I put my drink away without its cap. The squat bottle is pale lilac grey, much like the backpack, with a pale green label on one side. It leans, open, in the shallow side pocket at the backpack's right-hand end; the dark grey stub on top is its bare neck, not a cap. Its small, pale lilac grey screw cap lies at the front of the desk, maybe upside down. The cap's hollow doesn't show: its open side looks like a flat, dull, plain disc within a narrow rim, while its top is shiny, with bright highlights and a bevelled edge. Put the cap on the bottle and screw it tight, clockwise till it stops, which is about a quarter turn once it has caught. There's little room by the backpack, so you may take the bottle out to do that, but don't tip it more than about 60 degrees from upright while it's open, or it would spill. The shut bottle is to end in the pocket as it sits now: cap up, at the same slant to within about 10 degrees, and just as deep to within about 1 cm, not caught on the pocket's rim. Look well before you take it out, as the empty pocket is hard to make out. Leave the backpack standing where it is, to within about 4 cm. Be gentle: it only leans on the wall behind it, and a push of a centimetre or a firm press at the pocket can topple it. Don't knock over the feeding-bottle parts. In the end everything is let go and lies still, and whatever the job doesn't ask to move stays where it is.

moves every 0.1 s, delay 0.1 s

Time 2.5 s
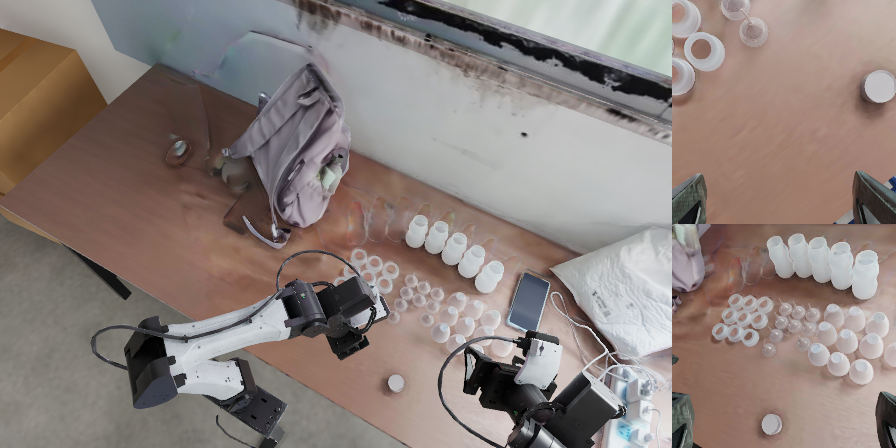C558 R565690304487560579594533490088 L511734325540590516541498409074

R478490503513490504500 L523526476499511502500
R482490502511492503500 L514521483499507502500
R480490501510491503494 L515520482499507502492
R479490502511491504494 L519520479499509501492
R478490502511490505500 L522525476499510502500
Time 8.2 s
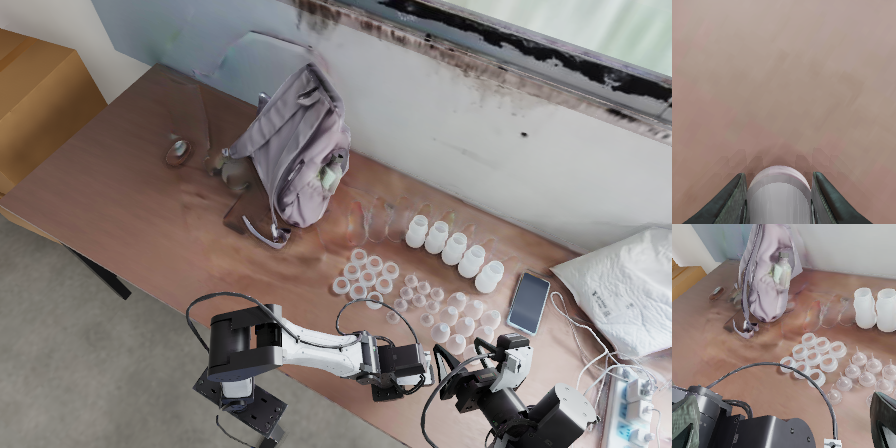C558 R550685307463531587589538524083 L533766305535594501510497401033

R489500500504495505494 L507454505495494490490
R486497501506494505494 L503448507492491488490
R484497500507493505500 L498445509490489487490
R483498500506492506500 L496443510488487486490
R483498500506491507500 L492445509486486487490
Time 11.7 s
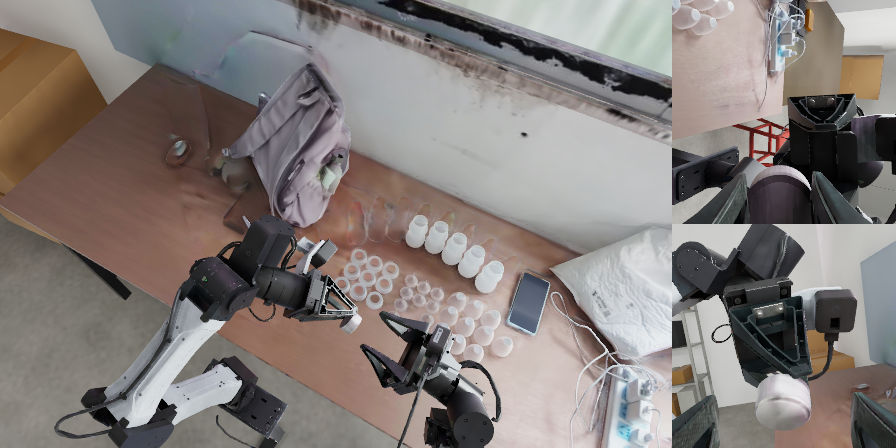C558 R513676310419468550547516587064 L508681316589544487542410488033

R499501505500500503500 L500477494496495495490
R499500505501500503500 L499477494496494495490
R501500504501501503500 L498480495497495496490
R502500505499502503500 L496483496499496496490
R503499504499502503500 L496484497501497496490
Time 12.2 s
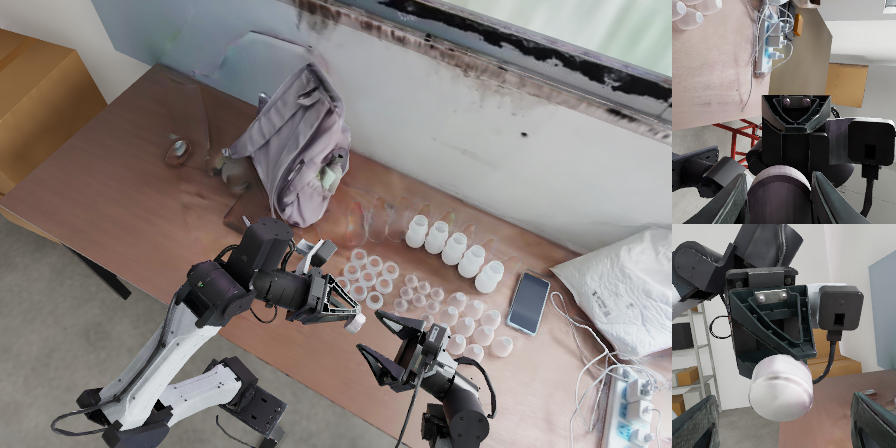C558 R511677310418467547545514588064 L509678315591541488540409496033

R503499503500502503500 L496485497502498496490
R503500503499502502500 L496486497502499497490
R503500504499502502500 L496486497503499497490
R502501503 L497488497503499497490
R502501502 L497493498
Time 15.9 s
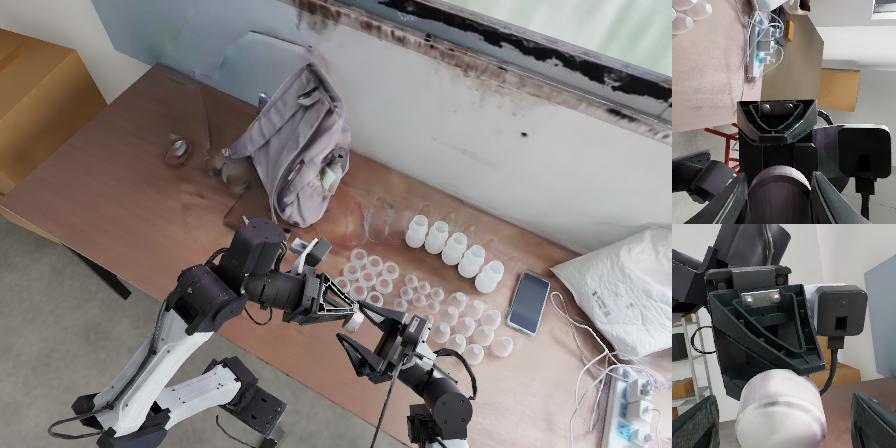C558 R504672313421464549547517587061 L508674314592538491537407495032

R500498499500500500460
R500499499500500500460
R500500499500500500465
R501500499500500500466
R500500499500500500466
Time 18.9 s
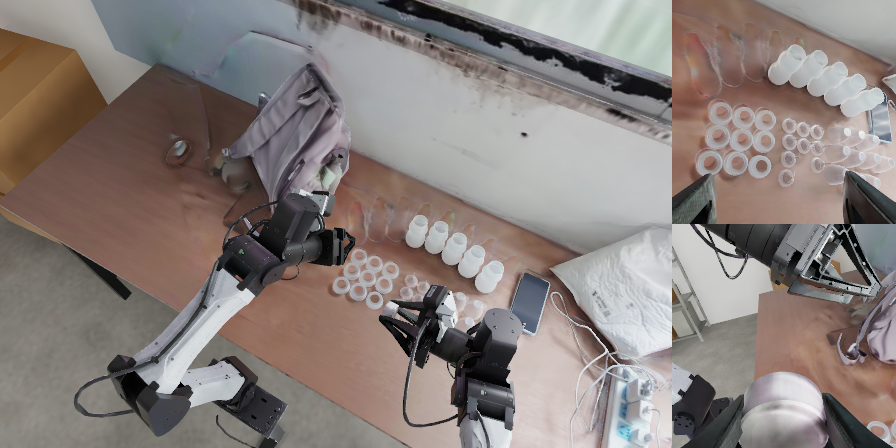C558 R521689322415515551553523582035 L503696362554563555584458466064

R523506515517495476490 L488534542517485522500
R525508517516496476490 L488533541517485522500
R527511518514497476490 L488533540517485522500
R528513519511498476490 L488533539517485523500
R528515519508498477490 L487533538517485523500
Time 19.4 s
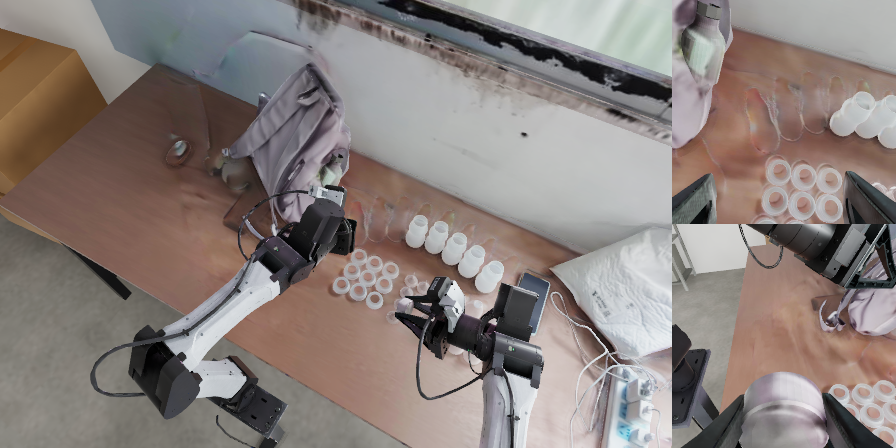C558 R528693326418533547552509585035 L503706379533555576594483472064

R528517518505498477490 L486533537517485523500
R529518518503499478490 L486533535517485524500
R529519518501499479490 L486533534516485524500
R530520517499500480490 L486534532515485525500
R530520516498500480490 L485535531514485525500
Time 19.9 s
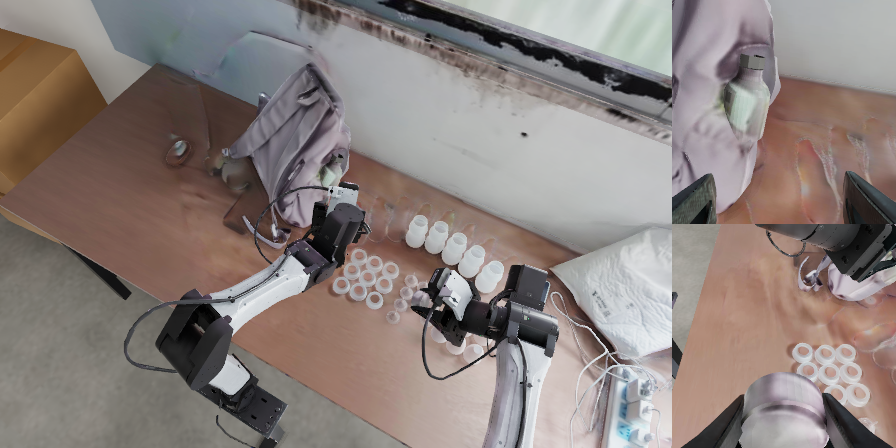C558 R537698331428552545550495586035 L504714397511537592599508485064

R531521515497500480490 L484535531514485525500
R523515511498501486490 L483529518507488520500
R522515510498501487490 L483529515505488520500
R521514509498501488490 L484522517508488516500
R521514510497501489490 L484525519507488516500
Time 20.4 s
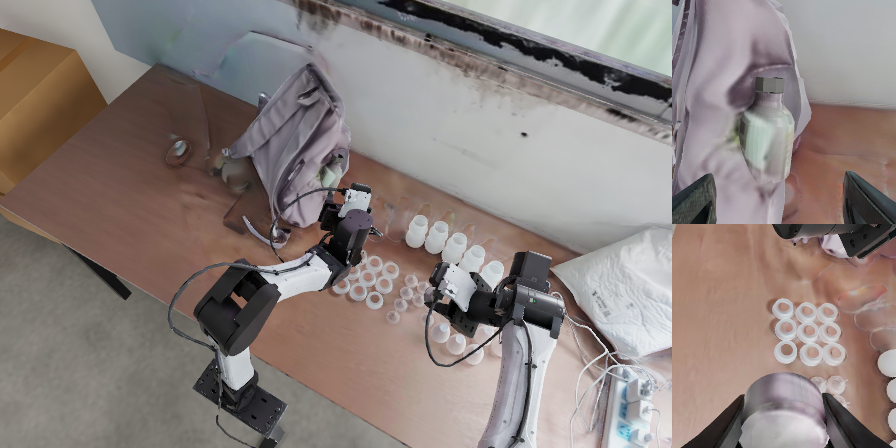C558 R545704335440567543547487587035 L505721408496517598596527499064

R516512508497501492490 L483525512502490515500
R515511507497501494490 L484519510502491513500
R513509507498501494490 L487512510504491509500
R513509507498501495490 L488515511503491509500
R512509506498501495490 L489515510502492508500
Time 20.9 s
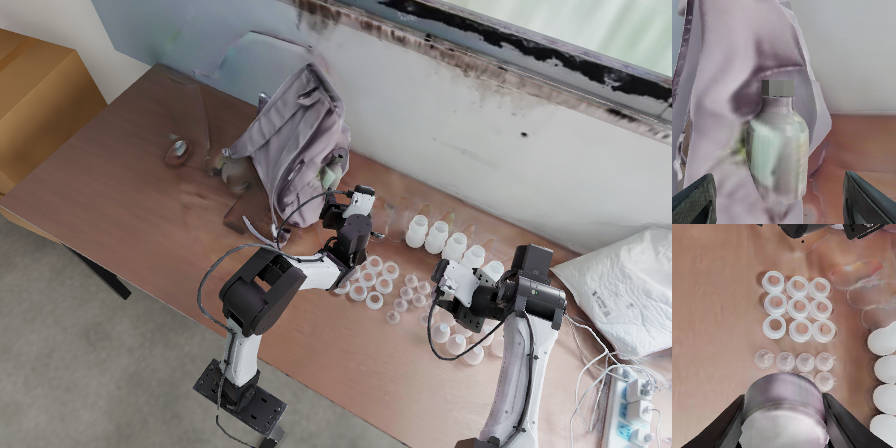C558 R549707337447574541546484587035 L503727413488507599592538508064

R511509506498501496490 L489508510502493506500
R510508506498501496490 L490505510503493505500
R509508506498500497490 L490506510503493505500
R509508505498500497490 L491509510503493505500
R507507505 L491509507501494504500
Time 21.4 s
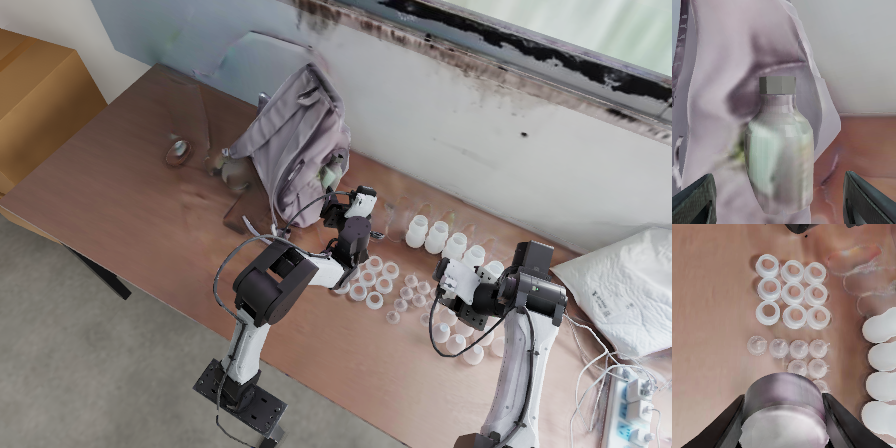C558 R552708338451577541545483587035 L503729417485501599589544513064

R506506504 L491507505500494503500
R505505504 L491503503500495501500
R504504503 L491502503500495500500
R504504503 L491503502500495499500
R504504503 L491503502500495499500
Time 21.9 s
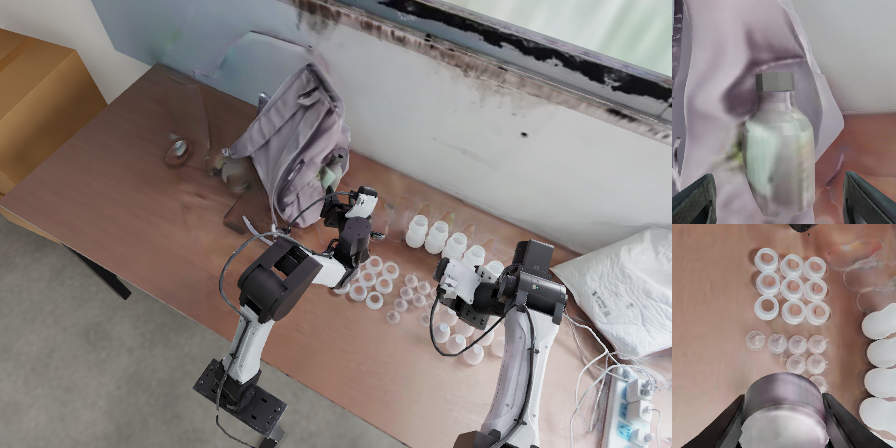C558 R552709338453578540545482588035 L503730417484501599587547514064

R503504503 L493504502500496499500
R503502502 L495504501
R502500501 L498502500
hold
hold
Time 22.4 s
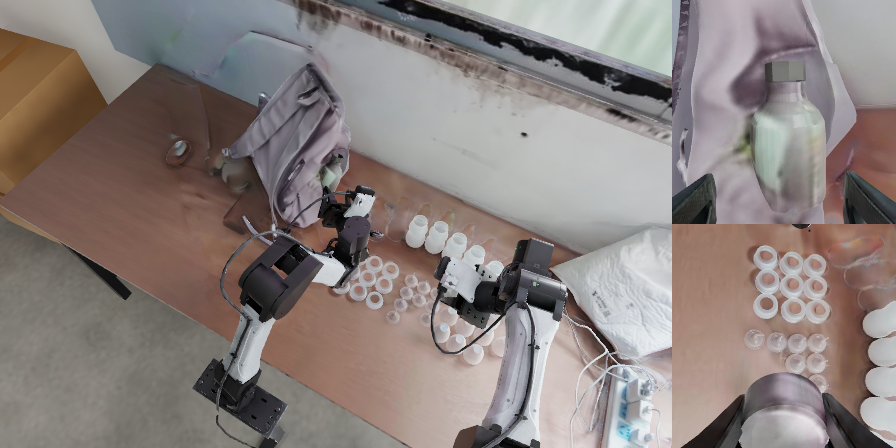C558 R553710339452579539545483588035 L500731418479501598586547518064

hold
hold
L500502509
L499504517501499500500
L498505518
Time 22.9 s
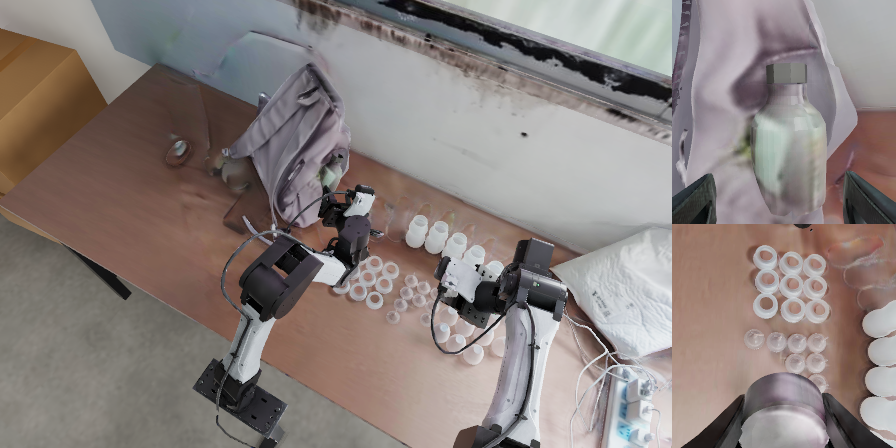C558 R553710339452579539545483588035 L500731419478500598587546519064

L498506516
L500504513
L502502512500501501500
L502503511
L502503508
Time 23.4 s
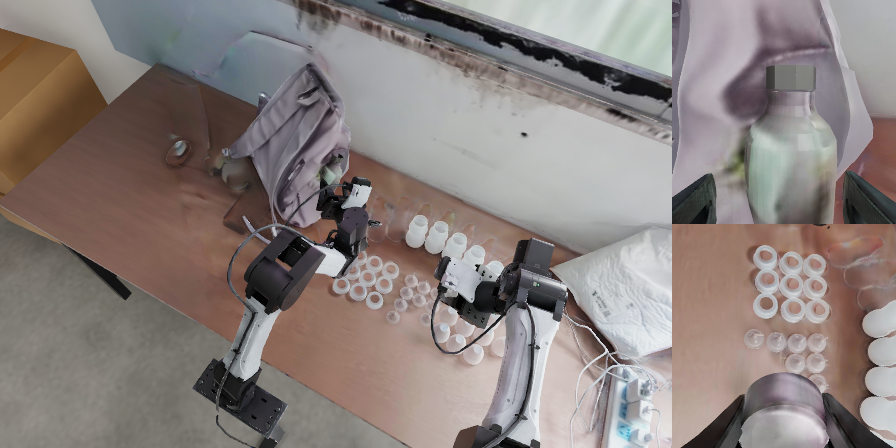C558 R553710339452579539545483588035 L498732425475499597587544523064

L501503508498502502500
L501503508498502502500
L502503510499502502500
L502504507499502502500
L503505504498503502500
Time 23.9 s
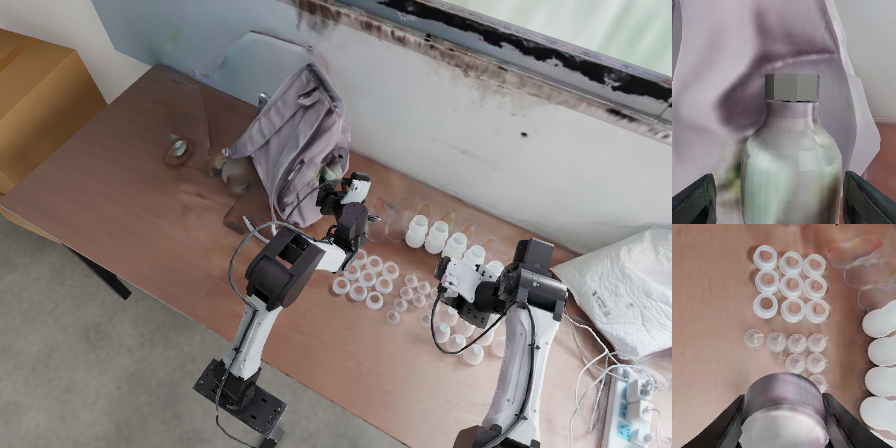C558 R553710339452579539545483588035 L498732428474499597587544524064

L503503502498503502500
L503502502498503502500
L503502501499502502500
L503501501
L502501501
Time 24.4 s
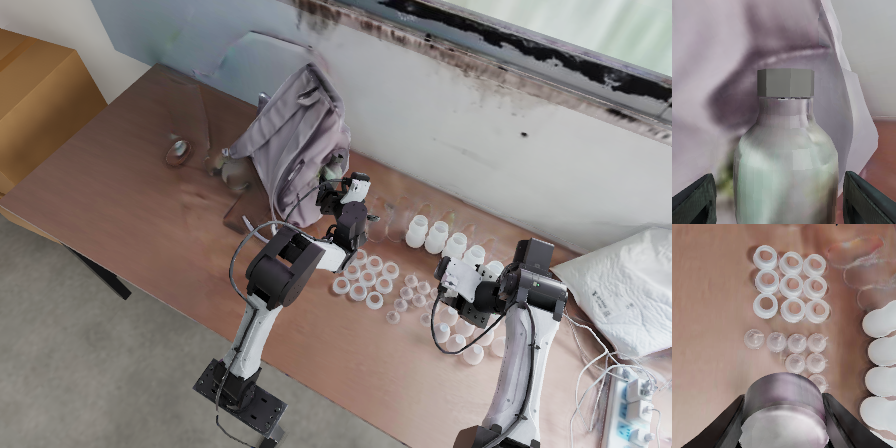C558 R553710339452579539545483588035 L498733429475500597587545522064

L502501501
hold
hold
hold
hold
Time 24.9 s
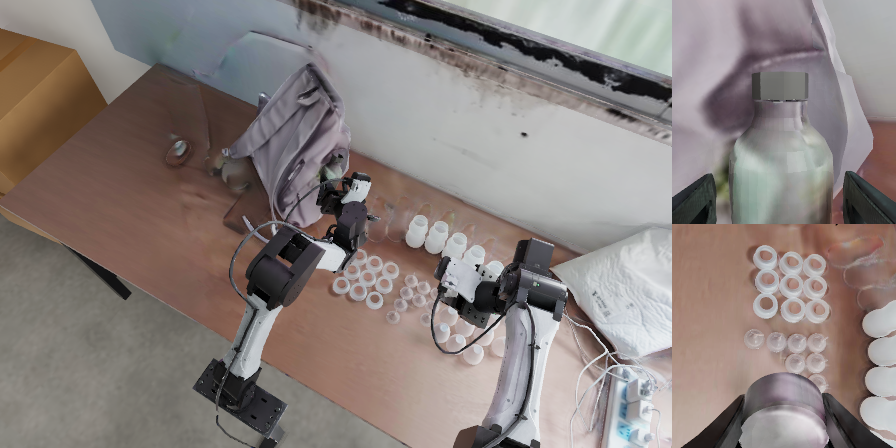C558 R553710339452579539545483588035 L498733429476500597587545521064

L499500503500501500500
L499500506500503499500
L499499506
L499500506
L500500506499503499500
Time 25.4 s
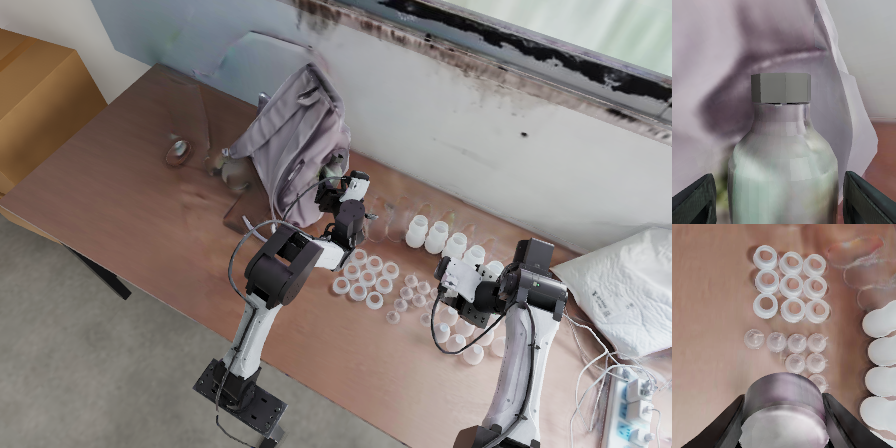C558 R553710339452579539545483588035 L498733431478500598587546520064

L500501507499503498500
L499500508499503497500
L500498506500502497500
L501498503501502497500
L501499501501501497500
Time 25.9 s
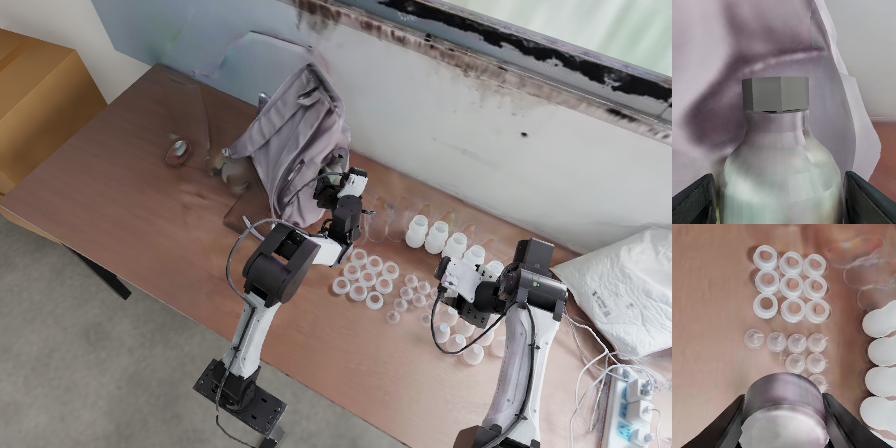C558 R553710339452579539545483588035 L497733433481502598587547516064

L501499500501501497500
hold
hold
hold
hold
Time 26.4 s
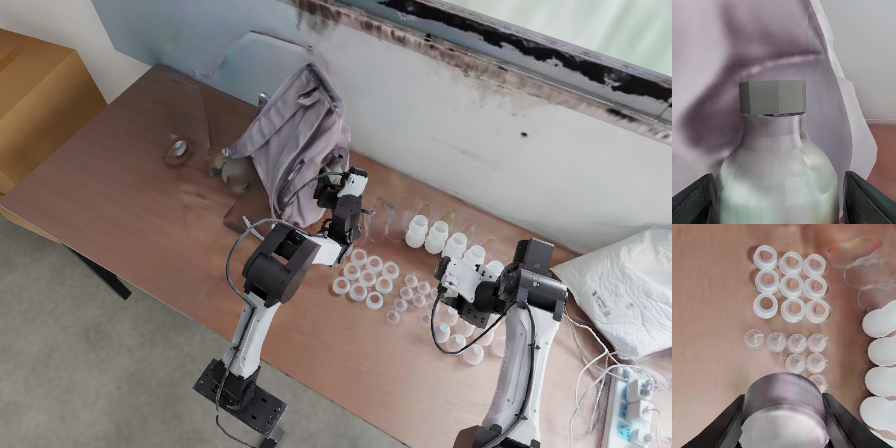C558 R553710339452579539545483588035 L498733434482502598588546515064

L499499499500499500500
hold
hold
hold
L499500499500500501460
L500500499500500501460
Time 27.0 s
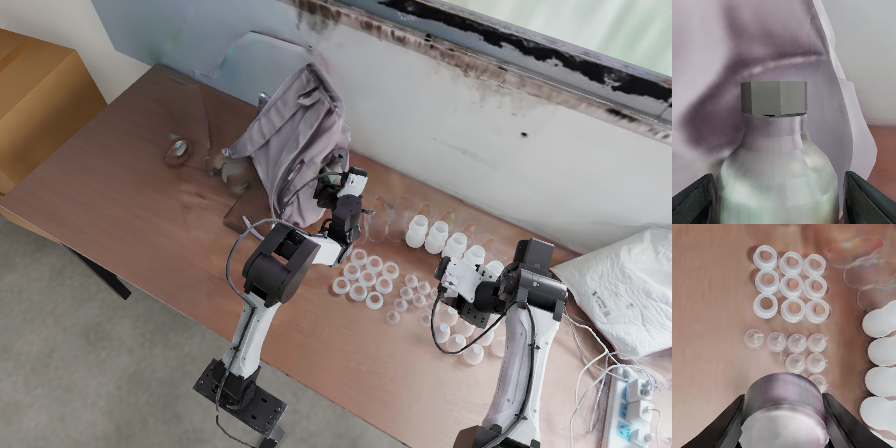C558 R553710339452579539545483588035 L498733434482501598588545516061

L500500499500500501460
L500500499500500501460
L500500500500500501460
L501497498500499502490
L503495497501498504490
L504491498501497504490
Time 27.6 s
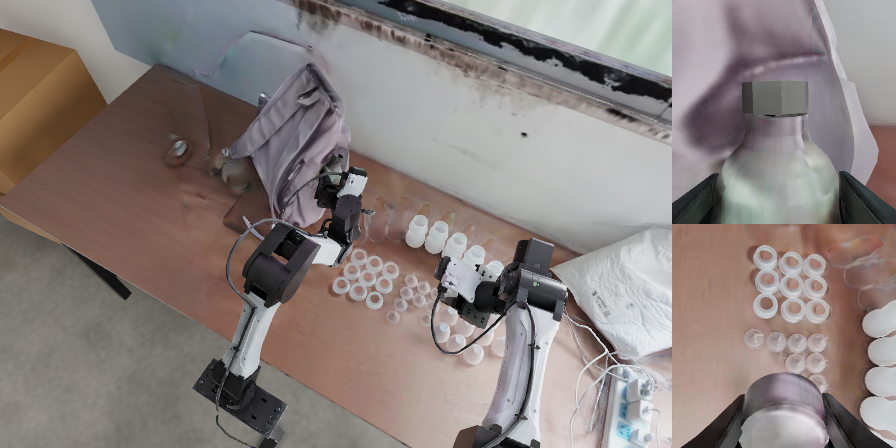C558 R553710339452579539545483588035 L498733434482501598588545516058

L503489500501496503490
L504485502502496502490
L506482503502497502490
L508478505503497501490
L509474506503497500490
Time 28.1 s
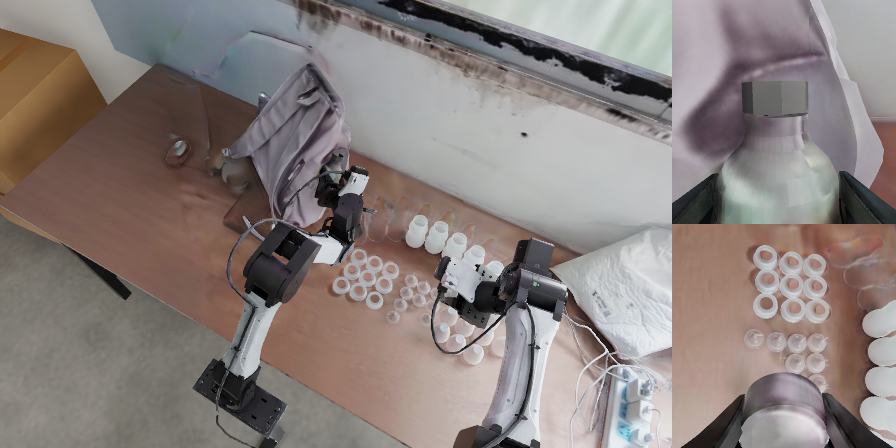C558 R553710339452579539545483588035 L497733434479502598585549517058

L510472507504498499490
L510472506504498499490
L509475505504499499490
L506481502503499499490
L506486500
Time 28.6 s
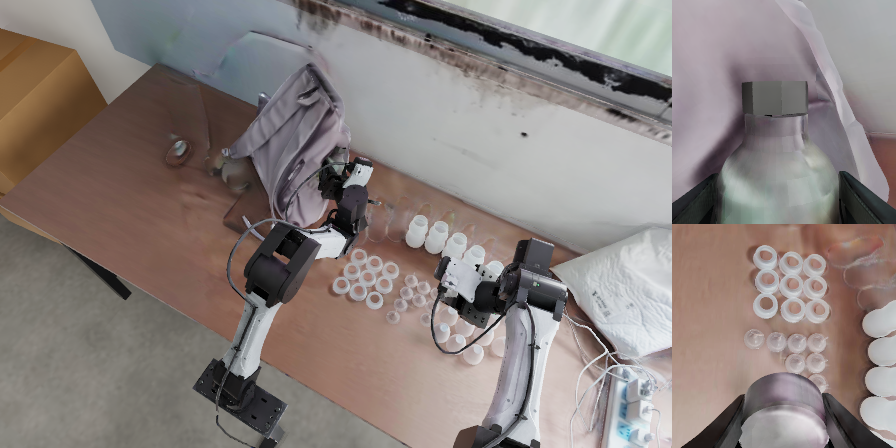C558 R553710339452579539545483588035 L499728437477500597585549520058

L506487500
L506486500503500499490
L506486500503500499490
L506488500
L505491499
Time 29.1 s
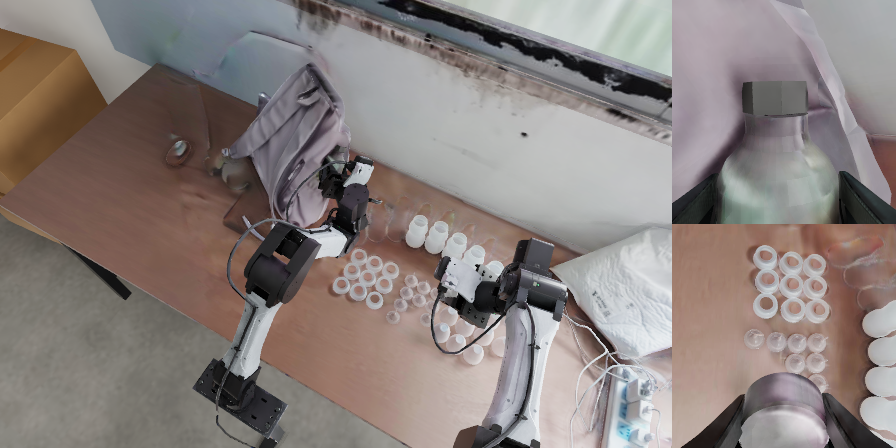C558 R553710339452579539545483588035 L499726437476500597584550521058

L503494499
L501496499
L500496500
L500496500
L500496500
L500497500
L500497500
L500497500
L500498500
L500498500
L500498500
hold
L500498500
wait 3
L502498498
L505498496
L508497493501499499490
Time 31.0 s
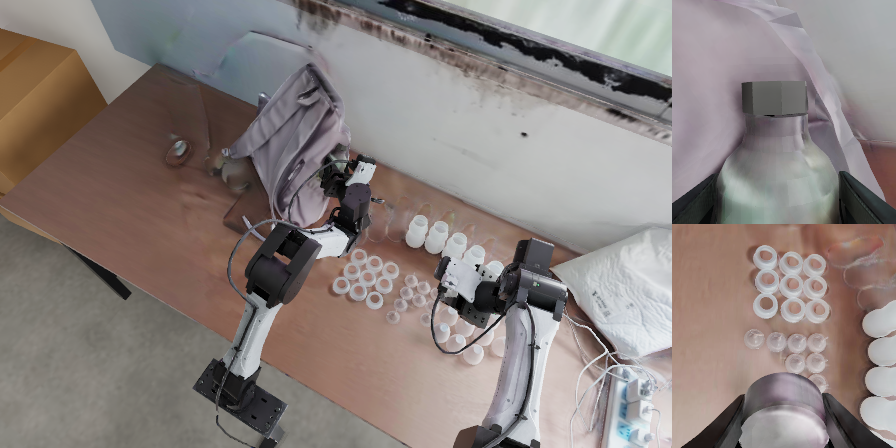C558 R553710339452579539545483588035 L501725437477499597585549521058

L509495491501498500490
L509495490501497500490
L508495489501496501490
L508494487501496501490
L509494485501495502490
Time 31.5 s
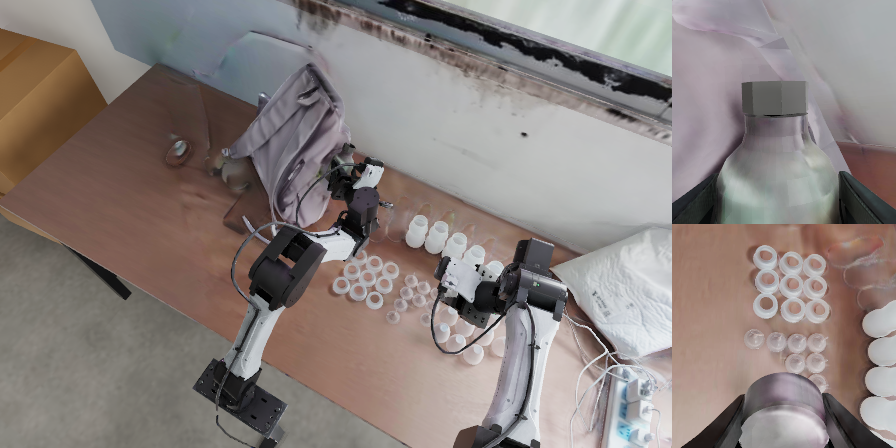C558 R553710339452579539545483588035 L505723433475497597585548523058

L510493482500496502490
L510492481500497502490
L507489479497505498490
L503484477494512494490
L500480474493517489490
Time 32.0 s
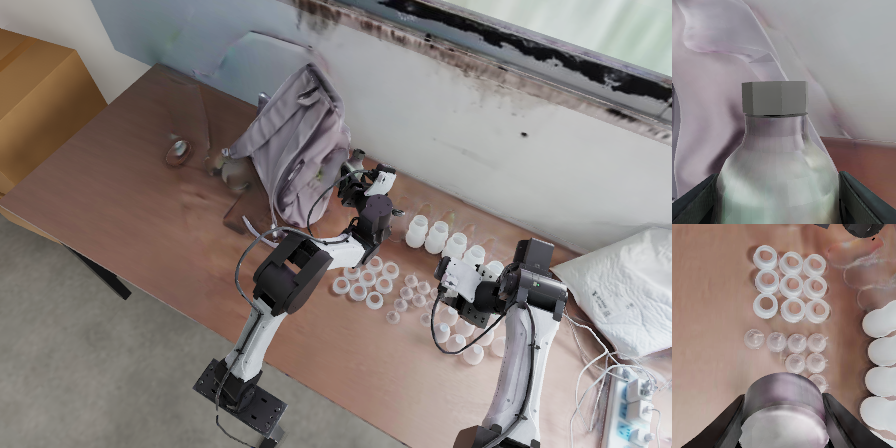C558 R553710339452579539545483588035 L511721426475499597583552522058

L503479474495521484490
L509488471496525485490
L513501468496527489490
L517512465497528495490
L520517462499529499490
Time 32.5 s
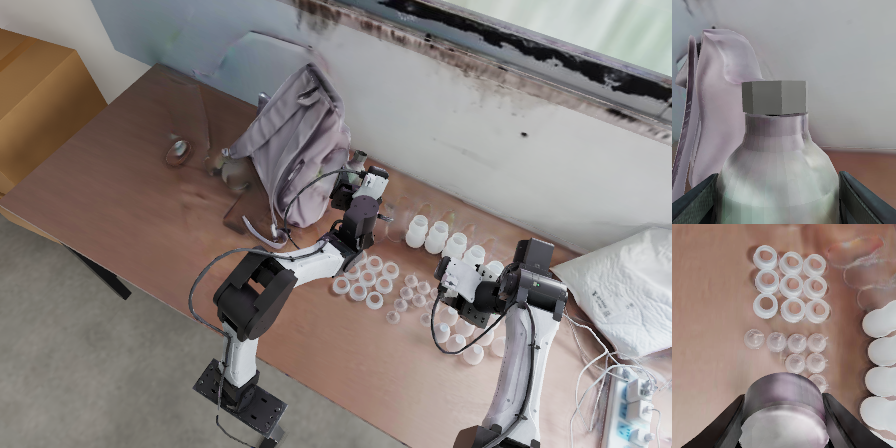C558 R553710339452579539545483588035 L511711416501504600592540498058

L522518459502529502490
L522518458503529504490
L521518458503529507490
L521518457504529508490
L521516456505529507490
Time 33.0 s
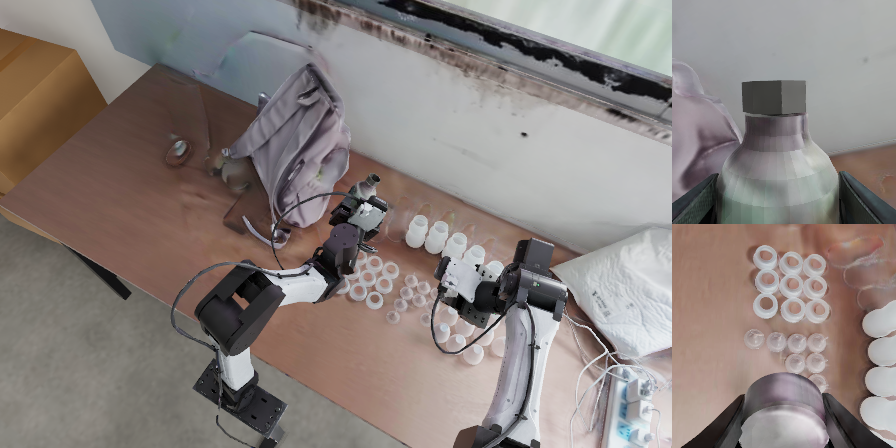C558 R553710339452579539545483588035 L518714401534498594587539470058

L521516454505530507490
L521518454505530508490
L520517453505530508490
L520517452506529508490
L519517451506529507490
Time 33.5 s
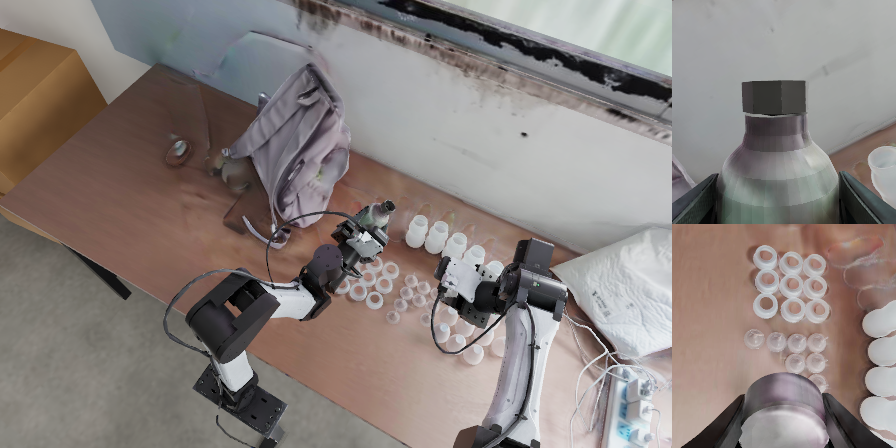C558 R553710339452579539545483588035 L525716386563492577571547447058

L519517450506530507490
L518518450506530507490
R491499508500500499490 L517518449505528507490
R483497515 L515519450504525506490
R482496518500499498490 L512520457503520506490
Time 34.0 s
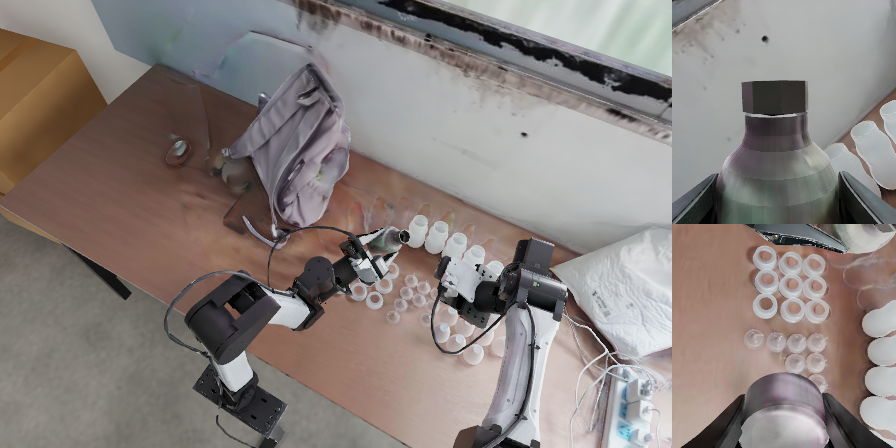C558 R552709340453578540545483588035 L532717370585488551549555432058

R482500518 L509518464501514505490
R486503517 L506519470499509505490
R487504515498501498490 L503519474498505504490
R489503513498501498490 L501517479499503503490
R492503511 L499515485499501503490
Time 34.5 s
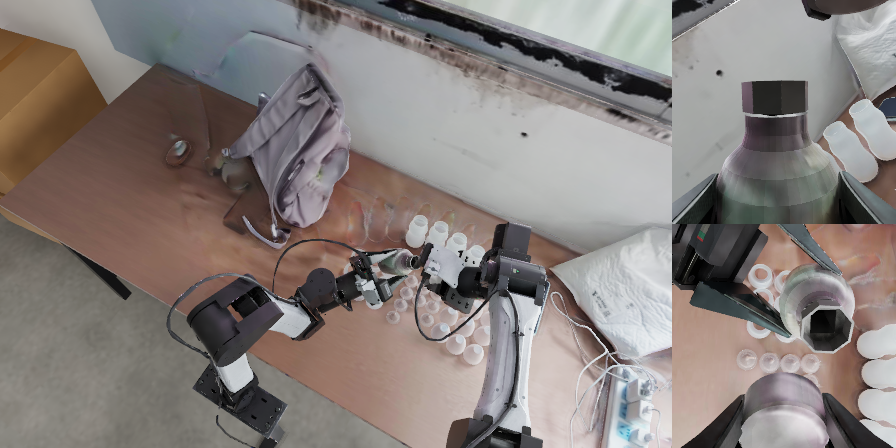C558 R546708346452579539543482589035 L537719358592488537536559428058

R494505509 L497516492498500504490
R494507508 L495517496497499504490
R494509508 L494516497497499504490
R493512507 L494516497497499504490
R494513505 L494516497497499504490
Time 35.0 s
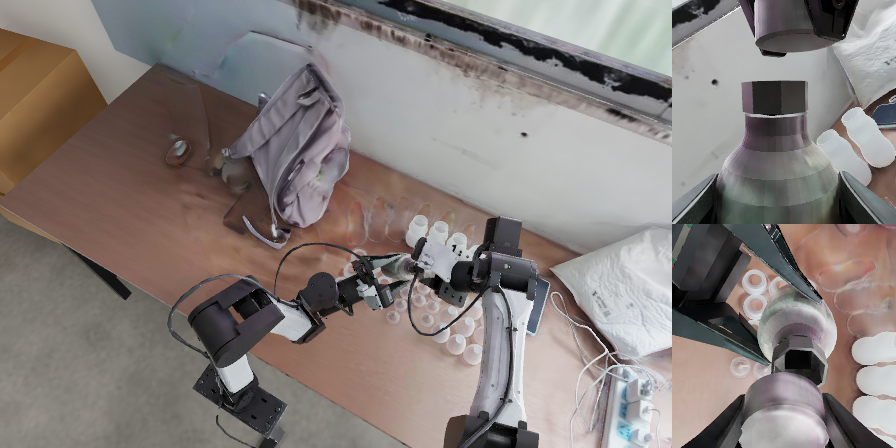C558 R544708349453579540543481588035 L538718356593487535535559428058

R495514503497501499490 L494516497497499504490
R496514501496501499490 L496512498498499503490
R497514499495500499490 L498507499
R497513499496500499490 L499504499
R497513499496500500490 L499503499
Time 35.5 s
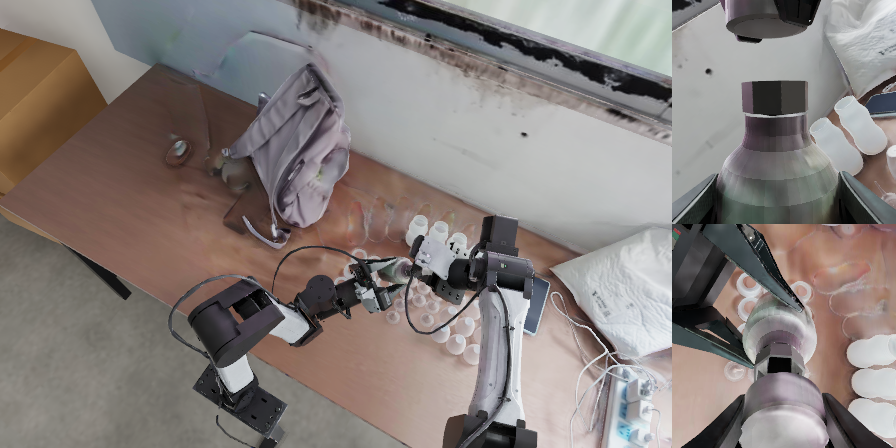C558 R543708350454579541544479588035 L537722355593491536535559427058

R498511499496500500490 L500502499
R499507500
R500503500
hold
hold
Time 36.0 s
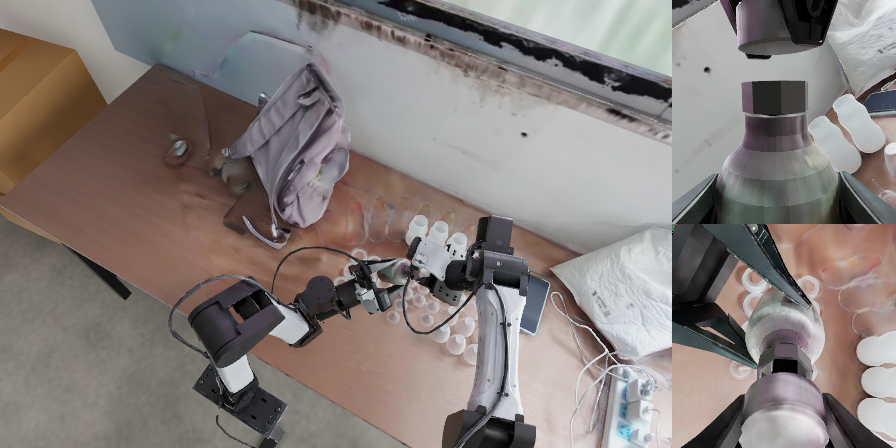C558 R542711350454580539543482588035 L537722355593491536534559427058

hold
R496504503502500501490
R493508506503501502490
R491508505502501502490
R492503502
R493501501 L502494500
R497501502 L502494500
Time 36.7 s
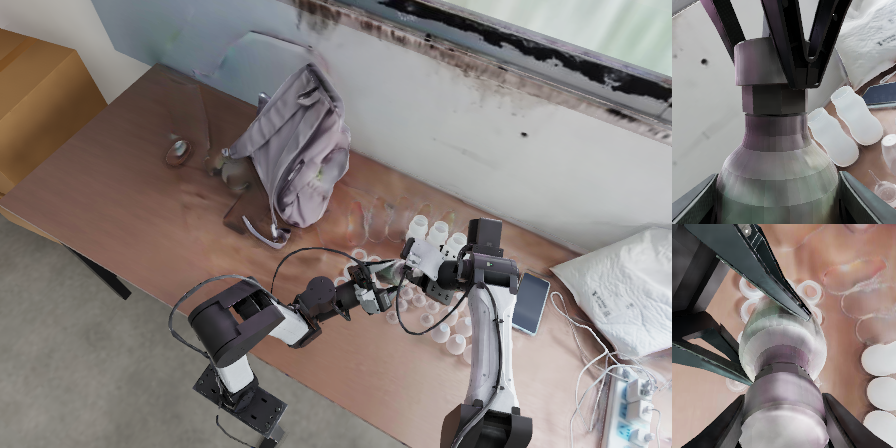C558 R539716352453579539544483588035 L536724355592493537534559427058

R499498501 L501496501
R499498501 L501496502
R498501502 L501496501
R498501501 L502496500
L502495499
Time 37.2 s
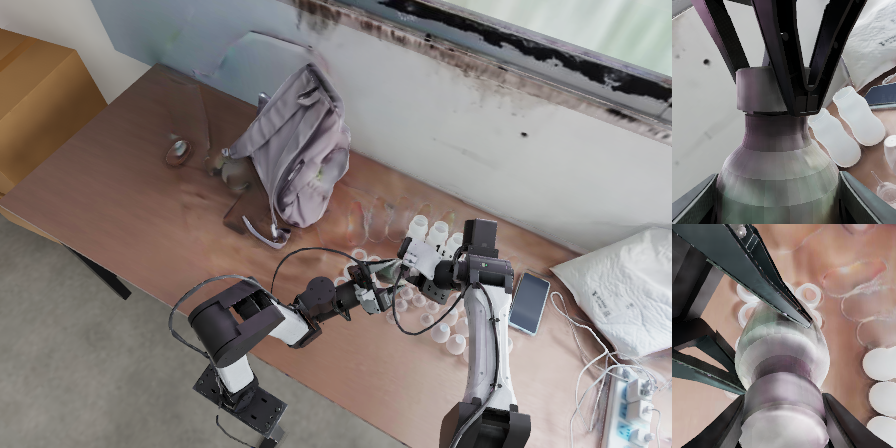C558 R538718354452578540545483588035 L536724355592493538535559427058

L502495498
R499499499498505501490 L502495499
R499499499495510504490 L502495499
R499499499492514507490 L502495499
R499499499490517508490 L502495499
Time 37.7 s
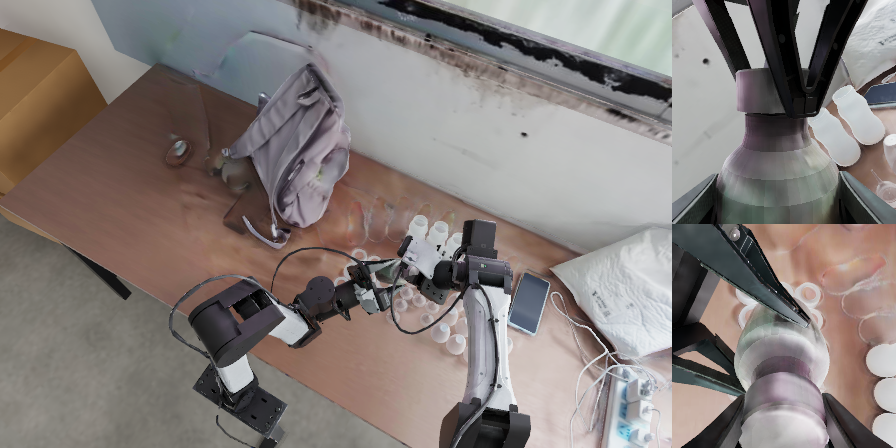C558 R538718354452578540550487585035 L536724355592493538535559427058

R499499499490518509490 L502495499
R500499499489519509490 L502496499
R500499499489519510490 L501497500
R499499499488520511490 L501497500
R499500499482529515490 L501498499
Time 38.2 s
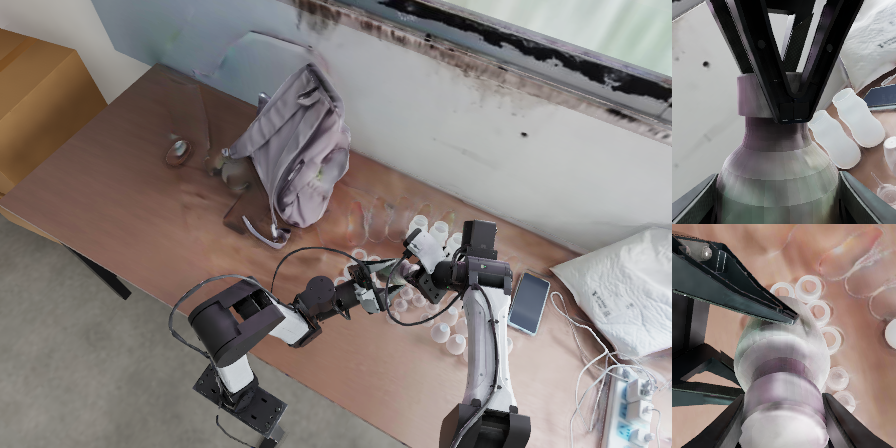C558 R538718354452578541569504573035 L536723355592492537534559427058

R499500499477536520490 L501498499
R499501499473542523490
R499501499472545525490
R499501499471547526490
R499502499470548527490
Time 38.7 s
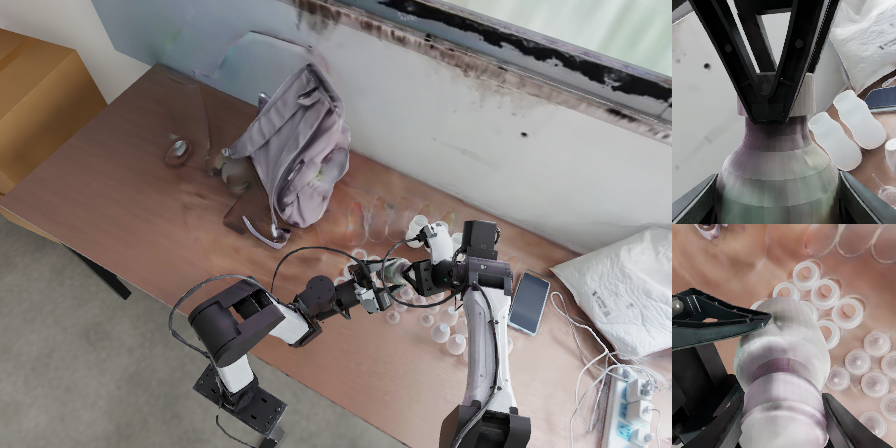C558 R539717354452577541587538530035 L536723355593492537535559427058

R499502498469548527490
R498502498469547527490
R499502499478534520490
R498502499486522513490
R498501499490514509490
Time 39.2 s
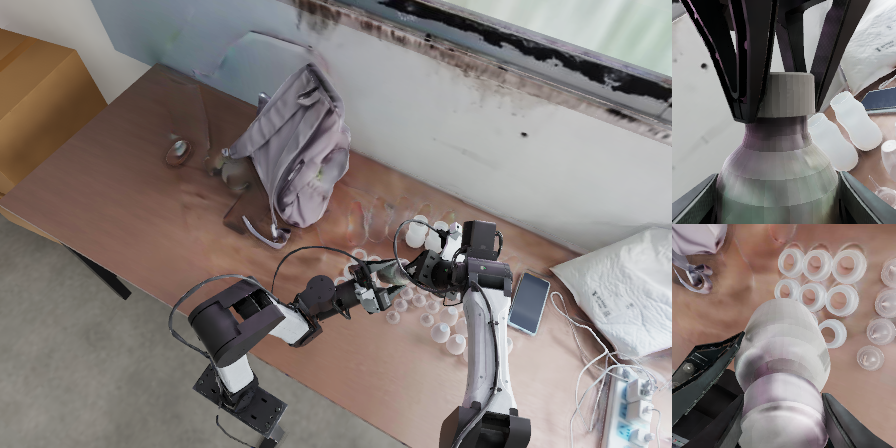C558 R539718353452577542576560476035 L537723355593492536534558425058

R498500500491513509490 L499498502
R497500501492513509490 L499498502503498500490
R497500501492512509490 L499498503503498500490
R497500501492512509490 L499498503503497500490
R497500501492512509490 L499497503503497500490
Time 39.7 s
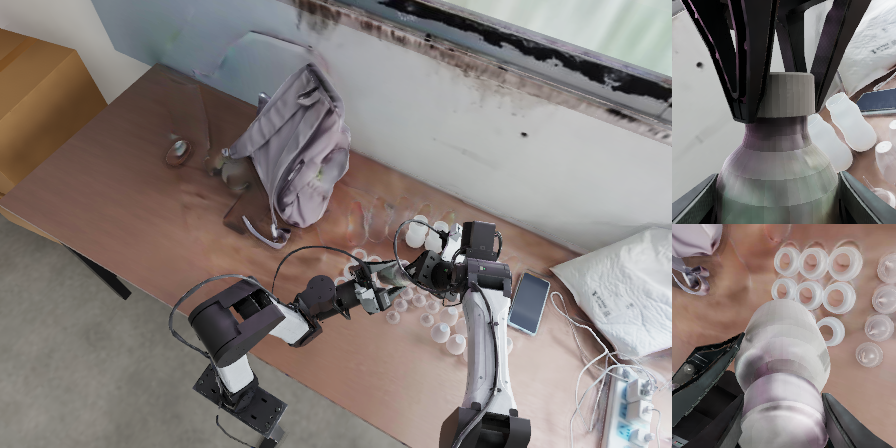C558 R539718353453578541576560474035 L537724354593493535533556424058

R497500501492512509490 L499497503503497500490
R497499501493512509490 L499497503503497500490
R497499501493512509490 L499497503503497500490
R497499501493512509490 L499497503503497500490
R497499501493511509490 L499497503503497500490
R497499501493511509524 L499497503503497500490
R497499501493511509524 L499497503504497500490
R497499501493510508520 L499498503503497500490
R498499501497504504500 L494515505497497505490
L493516505496497505490
